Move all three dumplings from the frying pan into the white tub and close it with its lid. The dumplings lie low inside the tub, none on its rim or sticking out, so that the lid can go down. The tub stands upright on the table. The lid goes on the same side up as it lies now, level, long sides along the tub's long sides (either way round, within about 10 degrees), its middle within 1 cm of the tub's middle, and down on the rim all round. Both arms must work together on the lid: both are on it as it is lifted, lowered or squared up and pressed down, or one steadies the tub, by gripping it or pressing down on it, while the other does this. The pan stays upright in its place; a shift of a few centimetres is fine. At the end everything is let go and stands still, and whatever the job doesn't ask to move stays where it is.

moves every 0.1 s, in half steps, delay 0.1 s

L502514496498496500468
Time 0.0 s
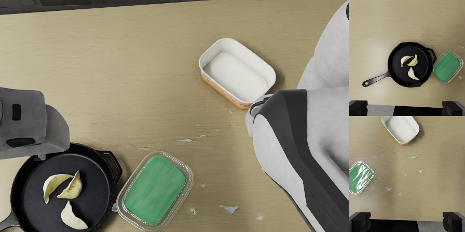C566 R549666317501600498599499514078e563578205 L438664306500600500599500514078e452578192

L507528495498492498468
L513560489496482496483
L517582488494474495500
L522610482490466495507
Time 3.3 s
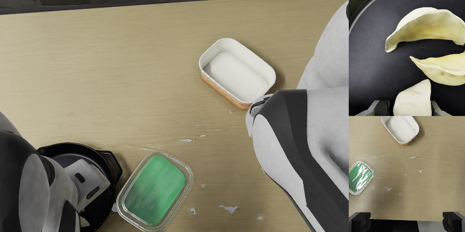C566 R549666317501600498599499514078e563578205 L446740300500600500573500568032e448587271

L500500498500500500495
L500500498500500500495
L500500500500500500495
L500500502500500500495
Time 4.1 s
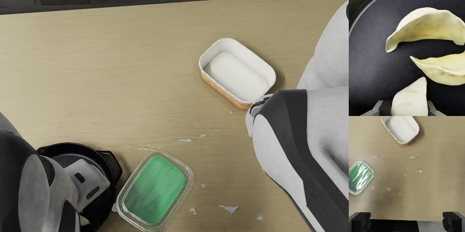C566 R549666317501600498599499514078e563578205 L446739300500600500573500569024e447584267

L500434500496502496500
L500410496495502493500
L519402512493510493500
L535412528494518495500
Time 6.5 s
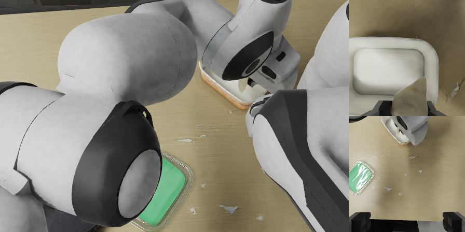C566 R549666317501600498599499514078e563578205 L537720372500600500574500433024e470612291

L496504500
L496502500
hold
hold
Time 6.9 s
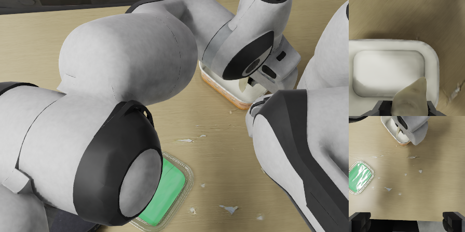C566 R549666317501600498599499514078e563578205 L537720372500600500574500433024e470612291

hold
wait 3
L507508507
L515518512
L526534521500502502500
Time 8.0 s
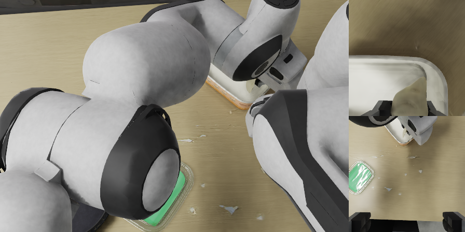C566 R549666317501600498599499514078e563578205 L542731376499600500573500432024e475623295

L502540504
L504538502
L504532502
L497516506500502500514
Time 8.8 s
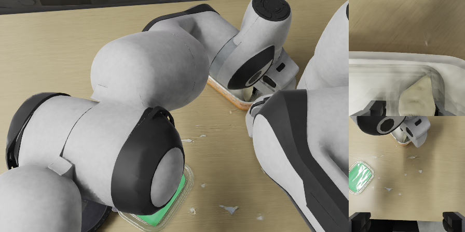C566 R549666317501600498599499514078e563578205 L541739377500600500573500432037e476629297

hold
hold
hold
hold
hold
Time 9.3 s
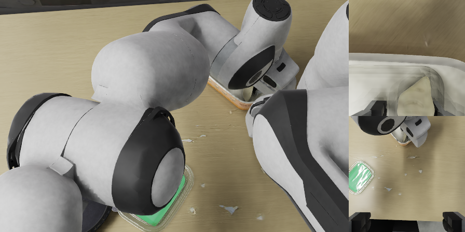C566 R549666317501600498599499514078e563578205 L541739377500600500573500432037e476629297

L500484500
L500468500
L498428498
L495400493
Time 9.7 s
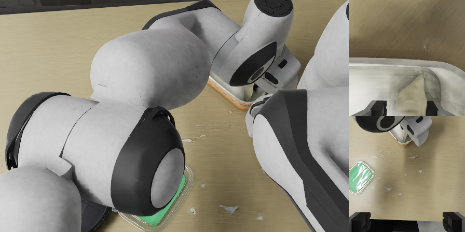C566 R549666317501600498599499514078e563578205 L542733378500600500573501432037e475624295

L466404478498500500509
L437426463498500500509
L401472442498500498506
L383494430
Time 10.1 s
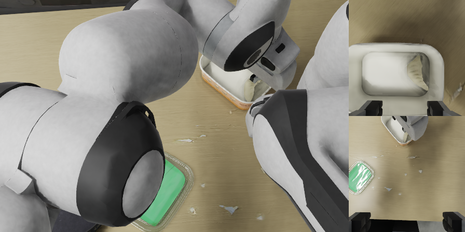C566 R549666317501600498599499514078e563578205 L531717372499600499573500432047e468609289

L375506421
L377504423
L381498425502498498500
L379498425
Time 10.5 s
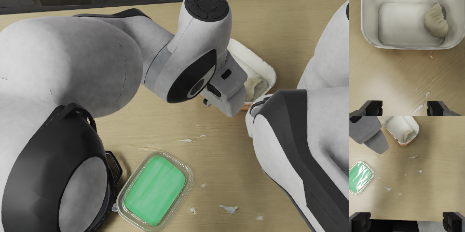C566 R549666317501600498599499514078e563578205 L505718357499600499574500433047e456594279

L377500423
L379502425
L381502425
L381500425
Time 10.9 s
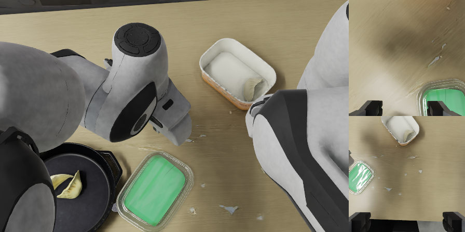C566 R549666317501600498599499514078e563578205 L479719342500600500574500433047e449585268

L379500425500498500500
L379500425
L381500427
L379500427
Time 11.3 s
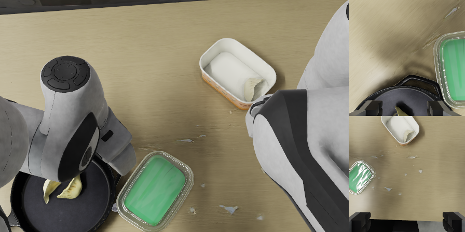C566 R549666317501600498599499514078e563578205 L451719326500600499575500434046e443579257

L390500434
L403502442
L438502459
L459500472
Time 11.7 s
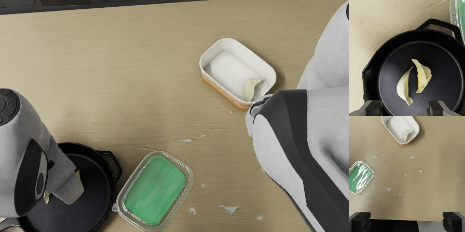C566 R549666317501600498599499514078e563578205 L433719316500600499575500434047e441577251

L485498488
L495498493
hold
L500500496
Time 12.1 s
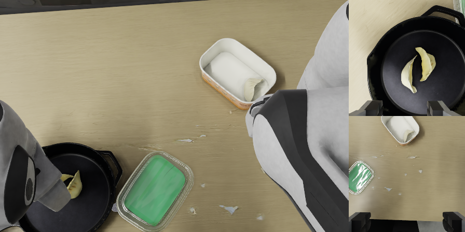C566 R549666317501600498599499514078e563578205 L432719315500600499575500434046e441576250

hold
hold
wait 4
L504510504500496500495
L505520509500492500495
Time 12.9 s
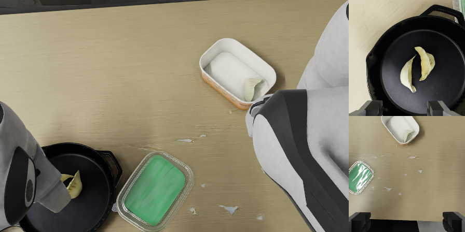C566 R549666317501600498599499514078e563578205 L432719315500600500576500435042e440577252

L511540515500488500495
L510552521500486500495
L508552517500492500495
L503546510500496500496
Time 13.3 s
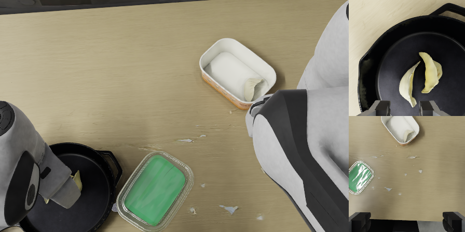C566 R549666317501600498599499514078e563578205 L434728318500600500580500441031e436581259

L498534502500498500495
L498530502500500500495
L502518500500500500495
L504508500500500502495
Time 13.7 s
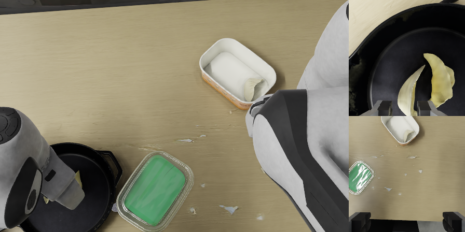C566 R549666317501600498599499514078e563578205 L434734318501600500581499441018e435584266

L504502498500500502495
L500502498500500500495
L498502500500498500495
L498502498500500500495
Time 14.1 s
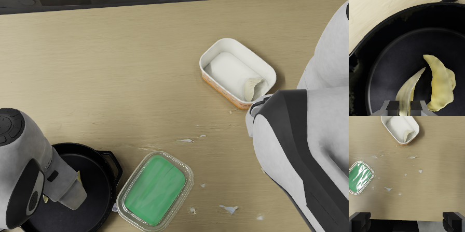C566 R549666317501600498599499514078e563578205 L434734318500600500581500441011e435585267

L502502500500500500495
L500502500500500500495
L498502500500500500508
L496488502
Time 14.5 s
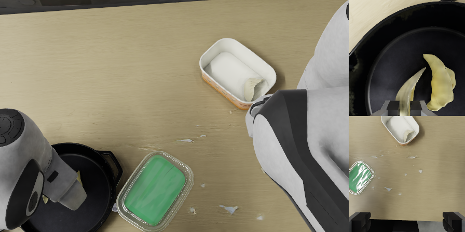C566 R549666317501600498599499514078e563578205 L434734318500600500581500441011e435584265

L492474501
L484438502
L480412500
L499406512
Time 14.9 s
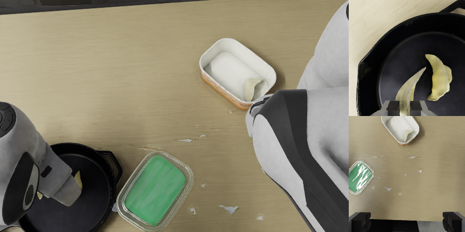C566 R549666317501600498599499514078e563578205 L431721319500600501581501441011e438579257

L522418524
L567458549498502498500
L588486563498504500500
L607506573
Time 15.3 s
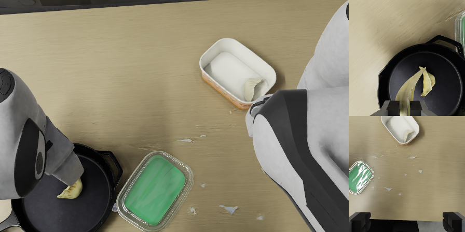C566 R549666317501600498599499514078e563578205 L442713327500600500580500440011e444576251

L607508577498504500500
L601502577
L603504577500504500500
L605504577
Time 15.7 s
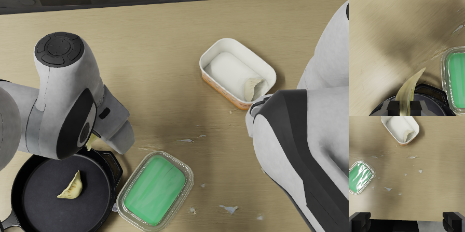C566 R549666317501600498599499514078e563578205 L464714343500600500578500437011e444582263

L605506577498504502500
L602504579
L602504579500504502500
L603504577
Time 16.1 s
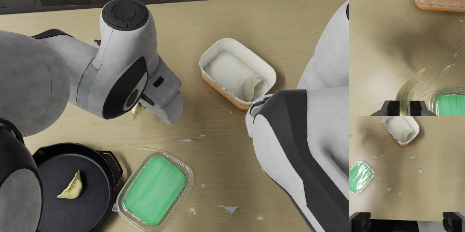C566 R549666317501600498599499514078e563578205 L487715359500600500576500435011e449590276

L603504577500504500500
L604504579
L604504579498504502500
L591504570
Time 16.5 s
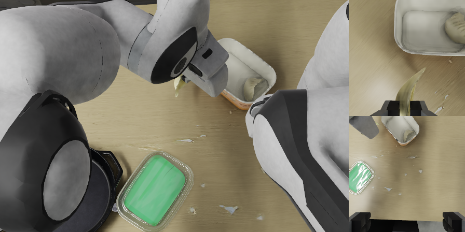C566 R549666317501600498599499514078e563578205 L509716374501600500574500433011e456602287

L580500563
L552498544500502500500
L535498530
L513498511
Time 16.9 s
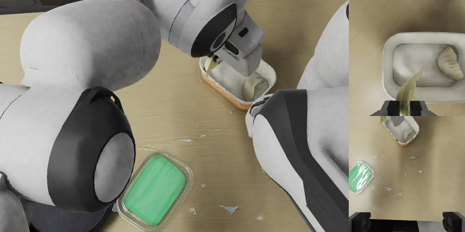C566 R549666317501600498599499514078e563578205 L521717383500600500573500432011e463612293

L502496504
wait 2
L500496500
L500496500
hold
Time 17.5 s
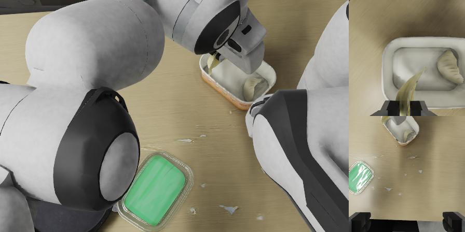C566 R549666317501600498599499514078e563578205 L522717384500600500573500432011e464613293

hold
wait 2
L509508509
L520518520
L525538527
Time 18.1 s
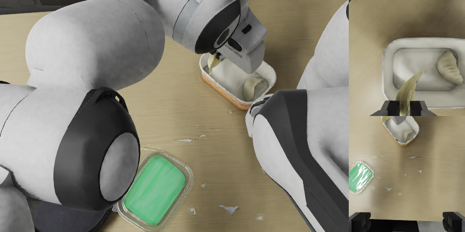C566 R549666317501600498599499514078e563578205 L523718385501600500573499432011e465615294

L521550526
L511552515
L503548508
L502542504
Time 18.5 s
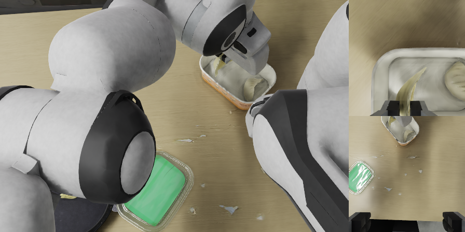C566 R549666317501600498599499514078e563578205 L526728388500600499573499432011e468624298

L502540504
L502524504502500500514
L502510504502500502509
L500500504502500502505
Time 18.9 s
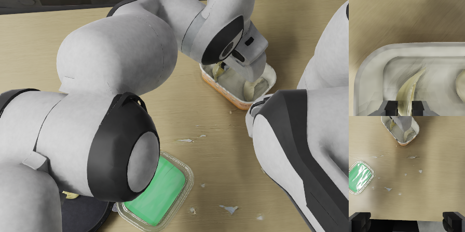C566 R549666317501600498599499514078e563578205 L526733388501600500573499431024e469627299

hold
hold
hold
hold
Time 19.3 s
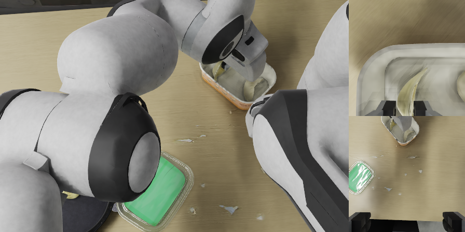C566 R549666317501600498599499514078e563578205 L525733388500600500573500432018e469627299

hold
L500486500
L500470500
L495434493
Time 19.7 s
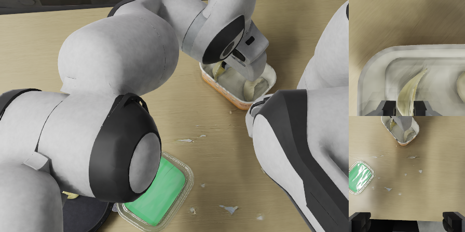C566 R549666317501600498599499514078e563578205 L526731389500600501573501431018e468624297

L488412485
L454430455498498498528
L427464428498496498528
L405498406498494498516
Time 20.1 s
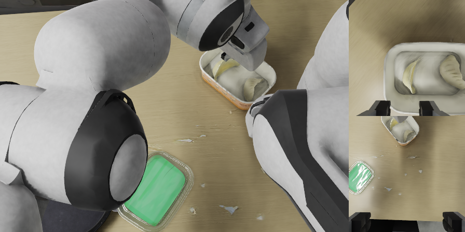C566 R549666317501600498599499514078e563578205 L515717379499600500574500433048e462608290

L403502404500494498500
L404498402500494498500
L402500399500494498500
L400502401500494498500
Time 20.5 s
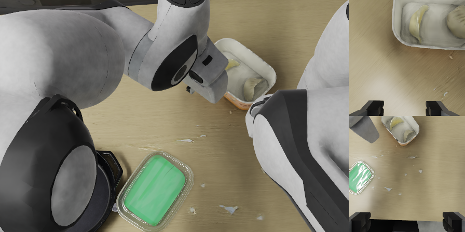C566 R549666317501600498599499514078e563578205 L497718362499600500577500437044e454595280

L403500404500494498500
L405500404500496498500
L403500404500496500500
L403500404500494500500
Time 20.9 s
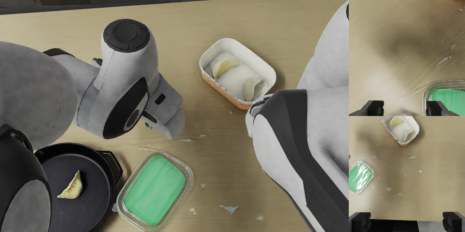C566 R549666317501600498599499514078e563578205 L476718343499600499580500440044e448584267

L403500404502494498500
L403500406502494498500
L401502403500494498500
L414502415
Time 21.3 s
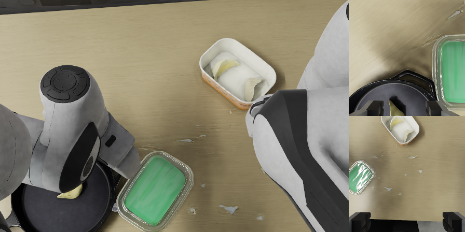C566 R549666317501600498599499514078e563578205 L456719323500600500583500444044e446578255

L425500426500496500500
L451500451
L467498466
L487498489
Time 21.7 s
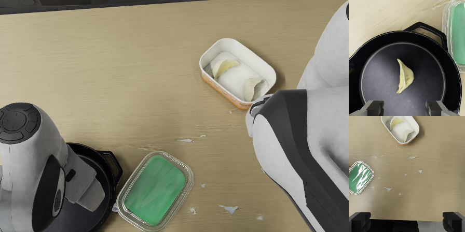C566 R549666317501600498599499514078e563578205 L444719312500600500584500446044e446575248

L496500496
hold
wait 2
L504510504500500500495
L507518509500502500495
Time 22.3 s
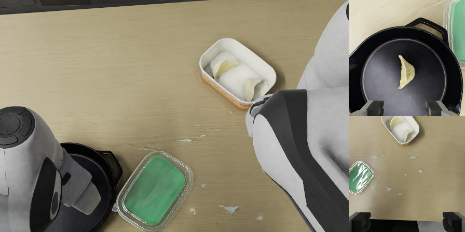C566 R549666317501600498599499514078e563578205 L443719311500600500584500446043e445576249

L510538517500504500492
L512548521500504500500
L510550517500502500495
L505542511500502500495
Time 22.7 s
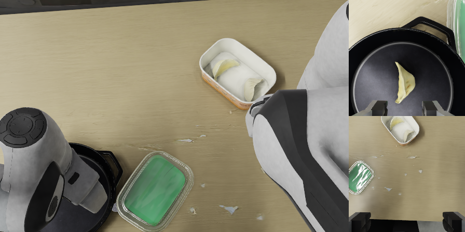C566 R549666317501600498599499514078e563578205 L446728315500600499583500444030e441580258

L500530504
L498526502
L498516502500500500495
L500508502500500500495
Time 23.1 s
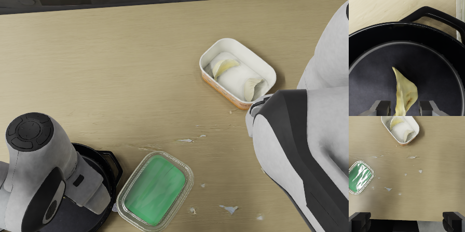C566 R549666317501600498599499514078e563578205 L446733315500600499582500443028e440583265

L500500500502500500492
L500500500500500500492
L500500498500500500492
L498500500500500500495
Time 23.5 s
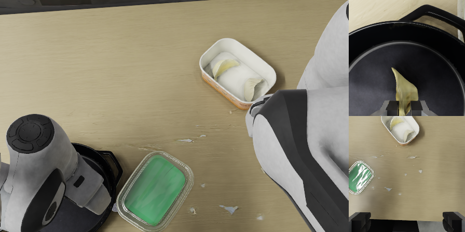C566 R549666317501600498599499514078e563578205 L446733315500600500582500443009e440584266

L498500500500500500495
L498500500500500500495
L500486500500500500495
L500470500500500500495
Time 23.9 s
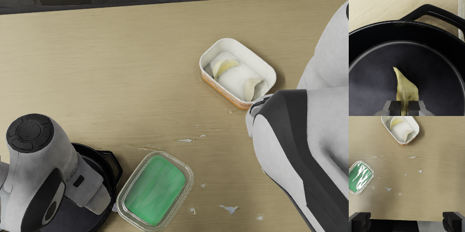C566 R549666317501600498599499514078e563578205 L446732315500600500582500443008e441581262

L500434500500500500495
L500410498500500500506
L525408513
L551422529498504500500
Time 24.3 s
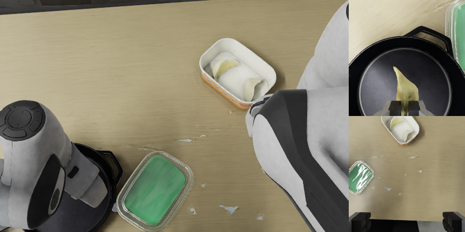C566 R549666317501600498599499514078e563578205 L446717316500600501582501443008e444577253

L588462559
L599490573498504500500
L606512579500506500500
L606512579
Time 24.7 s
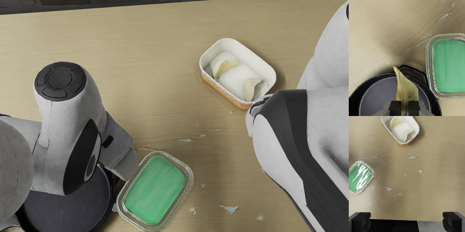C566 R549666317501600498599499514078e563578205 L467713329501600500580500440008e449577253

L602504581500504502500
L604504581498506502500
L606506581
L602508581498504502500
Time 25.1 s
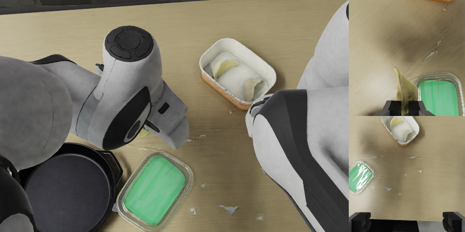C566 R549666317501600498599499514078e563578205 L489714346501600500578499437008e449585268

L602506581500506502500
L604506581500506502500
L604506583
L604508583500504502500
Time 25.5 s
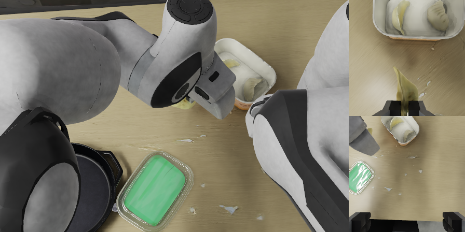C566 R549666317501600498599499514078e563578205 L511715362501600500575499434008e456596281

L593506574
L580506563500504502500
L552502544
L535502530
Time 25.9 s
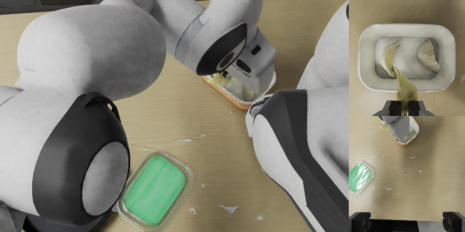C566 R549666317501600498599499514078e563578205 L528716374500600500573500432008e463607290

L513502513
L503500506
hold
hold
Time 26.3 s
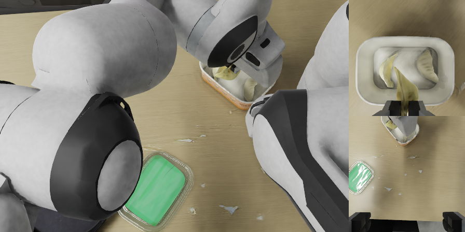C566 R549666317501600498599499514078e563578205 L529716376500600500573500432008e466611292

hold
L511510507
L521520514
L526538519
L522548518
L511550511
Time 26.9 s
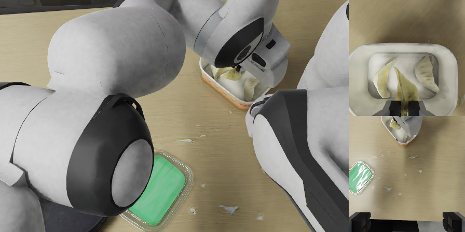C566 R549666317501600498599499514078e563578205 L534722378500600500573500432008e468616294

L503548506
L500542502
L500536502
L502520502500500500514
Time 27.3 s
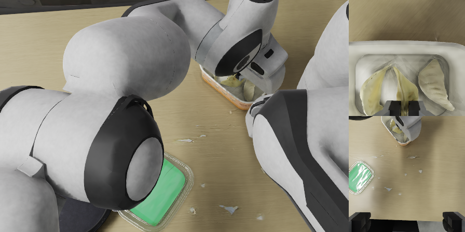C566 R549666317501600498599499514078e563578205 L534731379500600499573500432008e470622296

L502508502500500500509
L500500502502500500506
hold
hold
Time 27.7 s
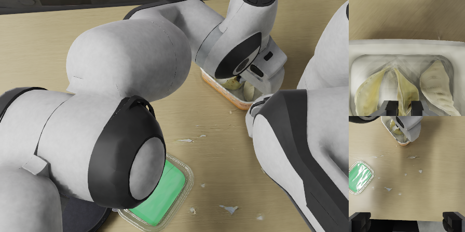C566 R549666317501600498599499514078e563578205 L534733379500600500573500431014e471623297

hold
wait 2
L500484500
L500470500
L500440500
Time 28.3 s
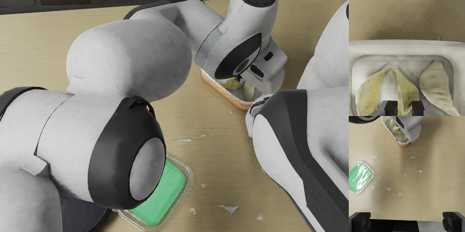C566 R549666317501600498599499514078e563578205 L534730379500600501573501432015e470621296

L500424496
L498434498
L498456496
L500488498
